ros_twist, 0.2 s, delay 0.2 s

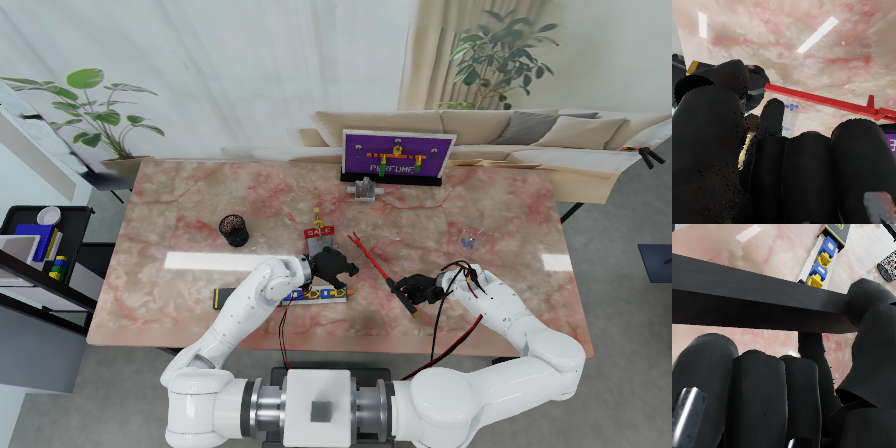R 357 -205 113, 16 98 11, 2 -11 99, 24, tips 2 -135 190, 11 -162 183, -26 -133 97, -14 -131 88, 7 -125 77. L 358 -55 181, -32 -46 -83, 82 -57 0, 27, tips -43 131 193, -35 154 185, -41 124 94, -31 125 85, -12 122 85. Camera -35 -34 1326, 45 1 -89, 2 -100 0

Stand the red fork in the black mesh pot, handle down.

right_twist: {linear: {x: -0.046, y: -0.040, z: 0.008}, angular: {x: 0.12, y: -0.20, z: 0.50}}
right_gripper: {position: 0.000}
right_thumb: {thumb_x: 0.000, thumb_y: 0.000, thumb_z: 0.000}
right_index: {index_x: 0.000, index_y: 0.000, index_z: 0.000}
right_middle: {middle_x: 0.000, middle_y: 0.000, middle_z: 0.000}
right_ring: {ring_x: 0.000, ring_y: 0.000, ring_z: 0.000}
right_little: {little_x: 0.000, little_y: 0.000, little_z: 0.000}
left_twist: {linear: {x: 0.037, y: -0.214, z: 0.001}, angular: {x: -0.01, y: 0.00, z: -0.02}}
left_gripper: {position: 0.028}
left_thumb: {thumb_x: 0.000, thumb_y: 0.000, thumb_z: 0.000}
left_index: {index_x: 0.000, index_y: 0.000, index_z: 0.000}
left_middle: {middle_x: 0.000, middle_y: 0.000, middle_z: 0.000}
left_ring: {ring_x: 0.000, ring_y: 0.000, ring_z: 0.000}
left_little: {little_x: 0.000, little_y: 0.000, little_z: 0.000}
